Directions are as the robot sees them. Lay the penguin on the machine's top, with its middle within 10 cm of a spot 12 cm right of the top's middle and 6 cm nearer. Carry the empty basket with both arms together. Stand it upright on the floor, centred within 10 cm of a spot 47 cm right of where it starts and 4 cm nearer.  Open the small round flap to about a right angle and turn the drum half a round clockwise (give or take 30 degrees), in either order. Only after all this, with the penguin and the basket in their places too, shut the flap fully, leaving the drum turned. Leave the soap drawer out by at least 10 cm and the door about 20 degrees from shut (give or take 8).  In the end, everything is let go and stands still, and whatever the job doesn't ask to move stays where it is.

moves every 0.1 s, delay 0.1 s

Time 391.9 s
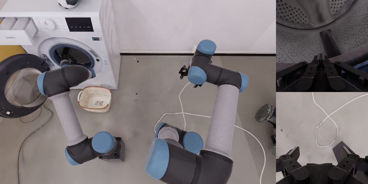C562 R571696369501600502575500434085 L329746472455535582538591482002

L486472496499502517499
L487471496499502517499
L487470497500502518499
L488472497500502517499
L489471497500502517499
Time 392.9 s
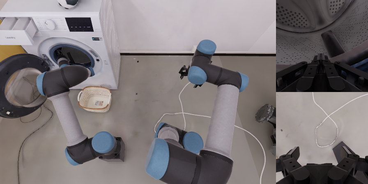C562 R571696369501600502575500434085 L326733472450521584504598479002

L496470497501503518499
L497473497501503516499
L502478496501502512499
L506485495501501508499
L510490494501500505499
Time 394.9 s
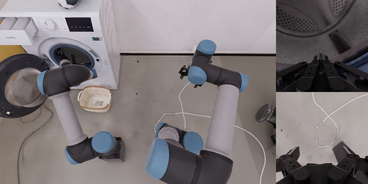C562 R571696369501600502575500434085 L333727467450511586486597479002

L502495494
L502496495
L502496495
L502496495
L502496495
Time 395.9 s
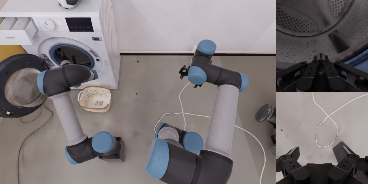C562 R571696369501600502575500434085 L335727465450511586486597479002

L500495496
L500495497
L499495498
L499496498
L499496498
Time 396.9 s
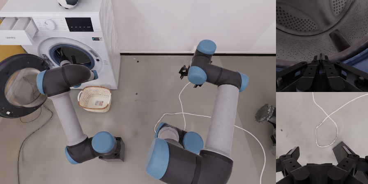C562 R571696369501600502575500434085 L335726464450511586486597479002

hold
L503508497497501499499
L512525488490501498499
L524549471480502496499
L539574449468503494499
L552594424459504493499
L544578433465504494499
L549583416462504494499
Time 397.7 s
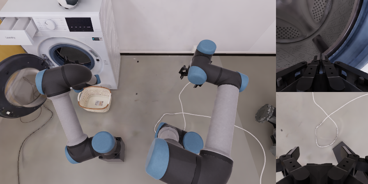C562 R571696369501600502575500434085 L345744451453537580491589454002

L549580405462505494499
L539562422470504496499
L537557420471504496499
L529544434477503497499
L521531452484502498499
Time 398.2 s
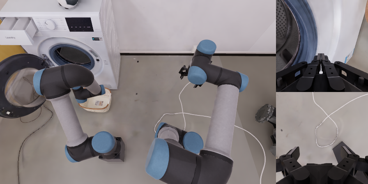C562 R571696369501600502575500434085 L358765426460565564493568427002

L513520469489501499499
L507511483494501499499
L504505492497500500499
L502503496
L501502498
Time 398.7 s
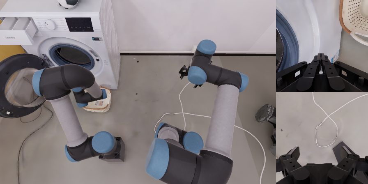C562 R571696369501600502575500434085 L361769420461569560493563423002

L501501499
hold
L506513489495501499499
L522541458484504496499
L541574415470507492499
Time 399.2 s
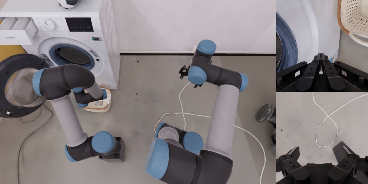C562 R571696369501600502575500434085 L362771419461571558493561421002

L539568420472507493499
L551581387464509491499
L539560411472507493499
L543561393468508492499
L537550402472507492499
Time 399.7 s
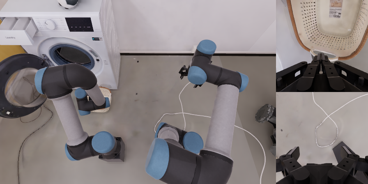C562 R571696369501600502575500434085 L375791392471589536491534407002

L528536424479505494499
L519524449486504496499
L511513471492502497499
L506508485496501499499
L503505493
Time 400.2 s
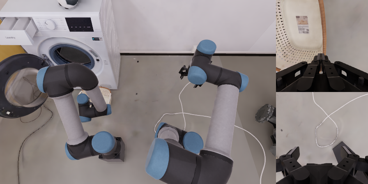C562 R571696369501600502575500434085 L383800374477595521488518402002

L502503496
L501502498
hold
hold
hold
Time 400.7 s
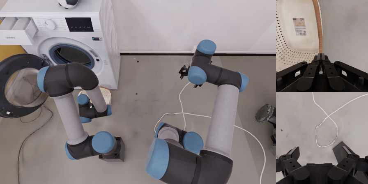C562 R571696370501600502575501434085 L383801373478595520488517402002

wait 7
R500501502
R499502508501500500500
R497505518502499501500
R494509530504498501500
R490513544506497502500
R486517556508497503500
R480522568509496503500
R473528578510496504500
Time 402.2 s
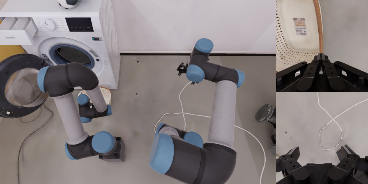C562 R568700383498600508577506436085 L383801373478595520488517402002

R464534586511495505500
R454540592512494507500
R443547595513493508500
R431553595514492509500
R443543572511493507500
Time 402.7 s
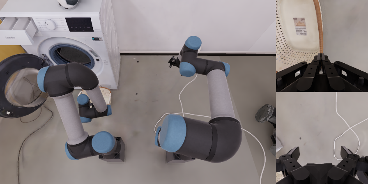C562 R553713409491598520579519442085 L383800373478595520488518402002

R434547569511493508500
R424553566511492509500
R409563566512491511500
R425551551509493510500
R414558546510492511500
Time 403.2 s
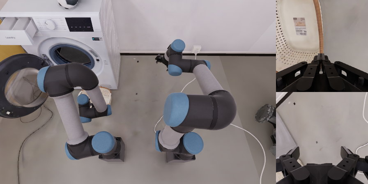C562 R531729428479593529581533451085 L383800373478595520488517402002

R405564538509491512500
R391573532510489514500
R410559522508491511500
R403564513508490512500
R398568502507489513500
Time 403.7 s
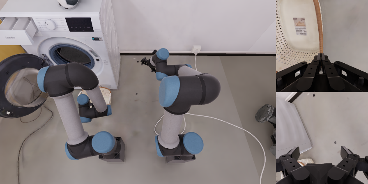C562 R503747436465587534580547463085 L383800373478595520488517402002

R388576491507488514500
R410561490505490512500
R407564479505490512500
R408565469504489513500
R404569457504488514500
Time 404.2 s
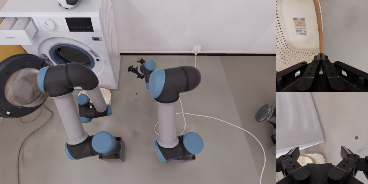C562 R474767432450580534576559474085 L383800373478595520488517402002

R424555463503490511500
R425556455503490511500
R429555448503490511500
R430556441502489511500
R433556435502489512500
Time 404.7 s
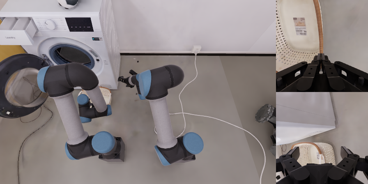C562 R454783419439573531572568483085 L383800373478595520488517402002

R440552434501489511500
R449546437501490510500
R458539443500491508500
R468531453500493507500
R477522465500495505500
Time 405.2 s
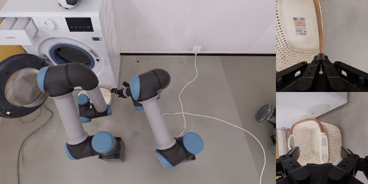C562 R438797400428565524565575491085 L383800373478595520488517402002

R486514477500497503500
R492509486
R495505493
R497503496
R498502498
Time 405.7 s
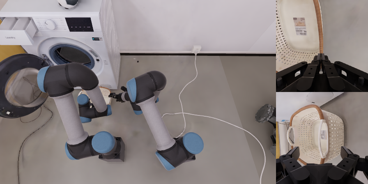C562 R435800395427564523564576492085 L383800373478595520488517402002

R499501498
hold
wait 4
R496504502500500500460 L499506501500500500540
R492507504500500500460 L498511502500500500540
R489510505500500500460 L498516503500500500540
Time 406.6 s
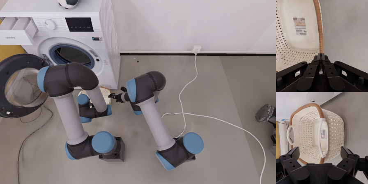C562 R434801395426564523564577492085 L383801373478595520488517402002

R488512506 L497518503500500500540
R488512506500500500471 L498518503500500500531
R489512506500500500485 L498518503500500499516
R490510505 L498515503
R491509504 L498514503
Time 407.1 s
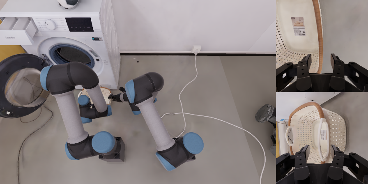C562 R431804396426563523564577493043 L382806374478595520488517402042

R492508504 L498513503
R493508504 L499512502
R493508504 L499511502
R494507504 L499510502
R494507503 L499510502
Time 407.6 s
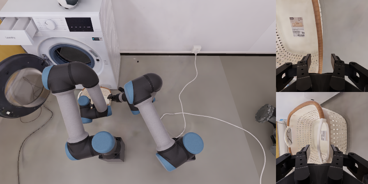C562 R429806397426563523564577493043 L382809374478596520488517402043

R495506503 L499509502
R495505503 L499508501
R496505503 L499507501
R496504502 L499507501
R497504502 L499506501
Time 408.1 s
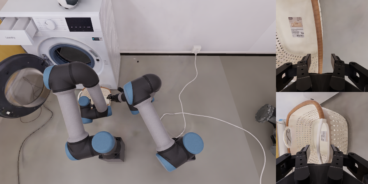C562 R427808398426563523564577493043 L381812375478596520488517402043

R497504502 L500506501
R497504502 L500506501
R497504502 L500505501
R498503502 L500505501
R498503502 L500505501
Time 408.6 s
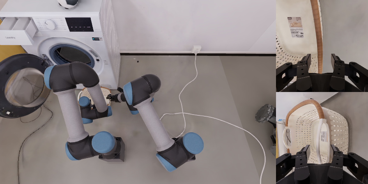C562 R426809398426563523564577493043 L381813375478596520488517402043

R498503502 L500505501
R497503502 L499505501
R497504502 L499505501500499500500
R497504502 L499505501
R498503502 L500505501
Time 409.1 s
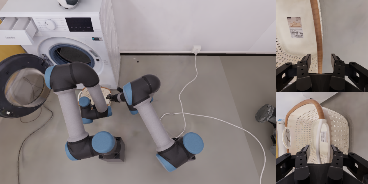C562 R425809399426563523564577493043 L381814375478596520488517402043

R499502501 L500504501
L500503501
L500502501
hold
hold
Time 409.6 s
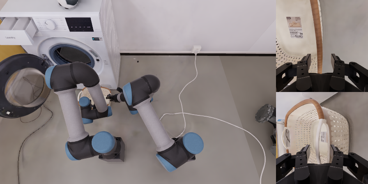C562 R425810399426564523564577492043 L381815375478596520489517402043

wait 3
R500500500500500500460 L500500500500500500460
R500500500500500500460 L500500500500500500460
R500500500500500500460 L500500500500500500460
hold
R500500500500500500471 L500500500500500500468
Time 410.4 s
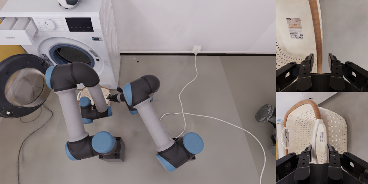C562 R425810399426564523564577492016 L381815375478596520489517402017

R500500500500500500485 L500500500500500500483
R500500500500500500491 L500500499500500500492
R500500500500500500491 L500500499500500500492
R501500501500500500493 L500500499500500500492
R501500501500500500493
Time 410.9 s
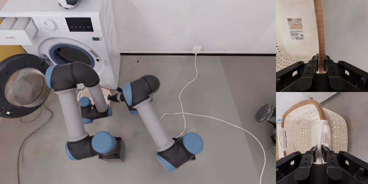C562 R425810399426564522564577493008 L381815375478596520489518402008

R501500501500500500493
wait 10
R500494501 L500494500
R500488501 L500488500
R501488501 L500488500
R500483501 L499484500
R500480501 L499481501
R500477502 L499478501
R500478502 L499479501
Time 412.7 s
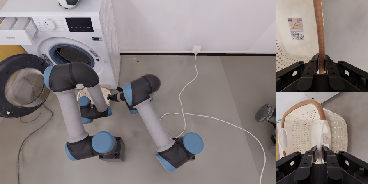C562 R425806399426564522564577492008 L381810375478596520489517402008

R500483502 L499484501
R500488501 L499489501
R501492501 L499493501
R501494501 L499495501
R501495501 L499497501
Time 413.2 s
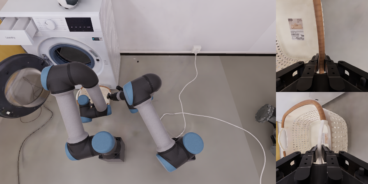C562 R425803399426564522564577492008 L381808375478596519489517402008

R500496502 L499497501
R500496502 L499498501
R500496502 L499498501
R500496502 L499498501
R500496502 L499498501
R500496502 L499498501
R500496502 L499498501
R500496502 L499498501
R500496502 L499498501
R506495502 L505496501
R512493501 L511495500
R517492501 L516493500
R521491500 L520492500
R523490500 L521492500
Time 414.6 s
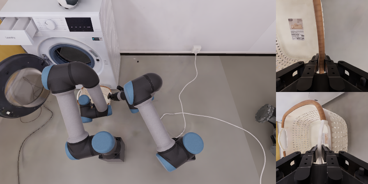C562 R428802398426564522564576492008 L384807374478596519489517402008

R524490500 L522492500
R523490500 L521492500
R523490500 L521492500
R523490500 L521492500
R523490500 L522491500
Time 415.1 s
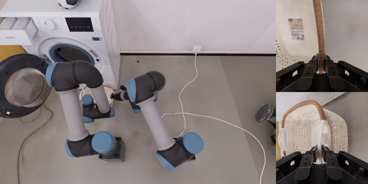C562 R434801398426564522564576492008 L391805374479596519489517402008

R524490500 L522491500
R524490500 L523491500
R524490500 L523491500
R523490501 L521492500
R523491500 L522493500
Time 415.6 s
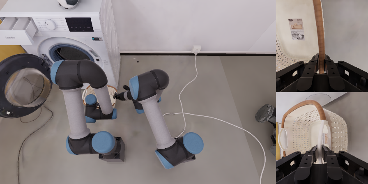C562 R441799397426564522564576492008 L398803374478596519489517402008

R523492500 L522494500
R524493500 L523495500
R525493500 L523495500
R525493500 L524495500
R525493500 L524495499
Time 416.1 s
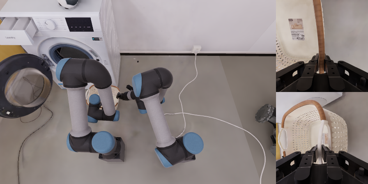C562 R448798397426564522564576492008 L405802373479596519489517402008

R522494500 L521495500
R522494500 L521496499
R522495500 L521497499
R523496500 L522498499
R524496500 L523498499
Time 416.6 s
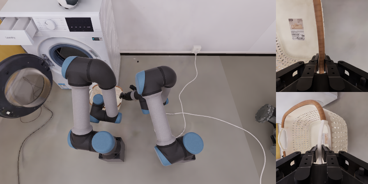C562 R455797397426564522564576492008 L412802373478596519489517402008

R525496500 L524498499
R525496500 L524498499
R523496500 L521498499
R523496500 L521498499
R523496500 L522499499
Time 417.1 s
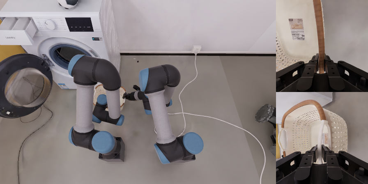C562 R463797396426564522564577492008 L419801373478596520489517402008

R524496500 L523499499
R524497500 L523499499
R525497500 L524499498
R525497500 L524499498
R522497500 L521498498
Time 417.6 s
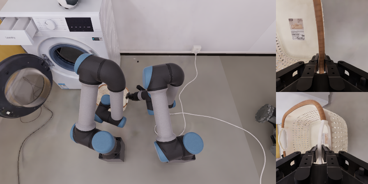C562 R470797396426564522564577492008 L427802373478596520489518402008

R522497500 L521498498
R522497499 L521498498
R523497499 L522499498
R525497499 L523499498
R525497499 L524499498
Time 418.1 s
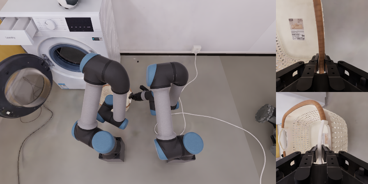C562 R477797396426564522564577492008 L433801372478596520489518402008

R525497499 L524499498
R522497500 L521499498
R522497500 L521499498
R523497500 L522499498
R524497499 L523499498
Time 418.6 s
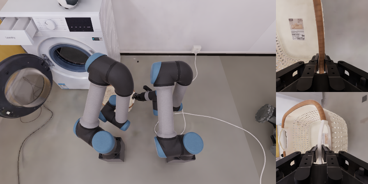C562 R483797395426564522564577492008 L439801372478596520489518402008

R525497499 L524499498
R525497499 L524499498
R525497500 L524499498
R522497500 L521499499
R523497500 L522499499
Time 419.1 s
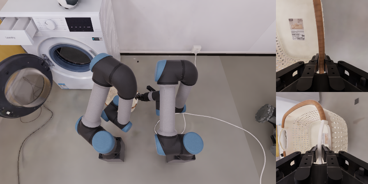C562 R491797395426564522564577492008 L447801371478596520489518402008

R523497500 L522499499
R524497500 L523499499
R525497500 L524499499
R525497500 L524499499
R526497500 L525499498
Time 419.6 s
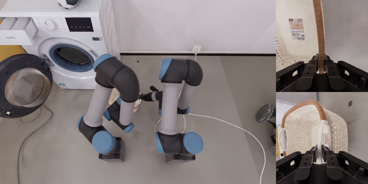C562 R497797394426564522564577492008 L453801371478596520489518402008

R523498500 L522499499
R523498500 L522499498
R523498500 L522499499
R524497500 L523499499
R525497500 L524499499
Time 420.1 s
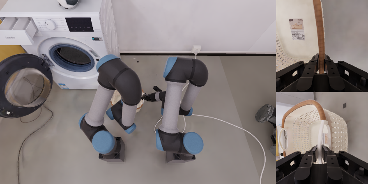C562 R504797394426564522564577492008 L460801371478596520489518402008

R525497500 L525499498
R526498500 L525499498
R523498500 L522500498
R523499500 L522501498
R523500500 L522502498
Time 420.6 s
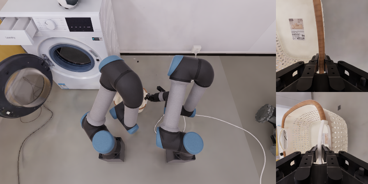C562 R511797394426564522564577492008 L468801370478596520489518402008

R523502500 L523504498
R524503500 L523505498
R525503500 L524505498
R525503499 L524506497
R523503499 L523506497
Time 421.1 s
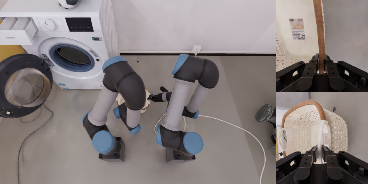C562 R518798393426564522564577492008 L474802370478595520489518402009

R523503499 L523506497
R523503500 L523506497
R524504500 L523506497
R524504500 L524506497
R525504499 L524507497
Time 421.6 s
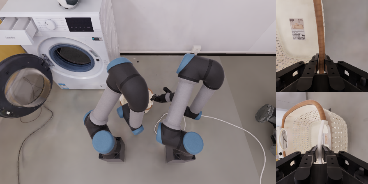C562 R524800393426563522563577492008 L481804370478595520489518402009

R525504499 L525507497
R523503499 L523506497
R523504499 L522507497
R521505500 L521508497
R520506500 L520508497
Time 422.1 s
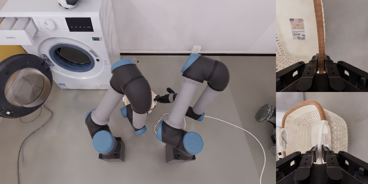C562 R531801392426563522563577492008 L488806369478596520489518402009

R519506500 L519508497
R518506500 L517508498
R516506500 L516508498
R515505500 L514507498
R513505501 L513507498
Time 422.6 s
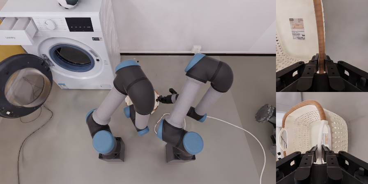C562 R536803392426563522564577492008 L493808369478596520489518402009

R512505501 L512506498
R511504501 L510505498
R510504501 L509505498
R509503501 L509504498
R508503501 L508504498
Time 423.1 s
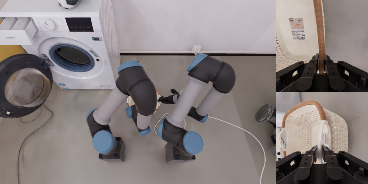C562 R540805392426563522563577492008 L496809369478595520489518402009

R507503501 L507504498
R505503501 L505504498
R504504501 L503505498
R503504501 L502505498
R502504501 L501505499
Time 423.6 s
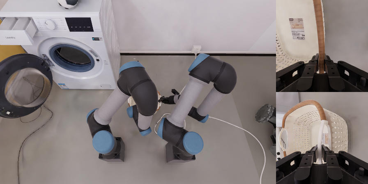C562 R541806392426563522563577492008 L497811369478595520489518402009

R501504502 L501505499
R501504502 L501505499
R501504502 L501505499
R501504502 L501505499
R501504502 L501504499
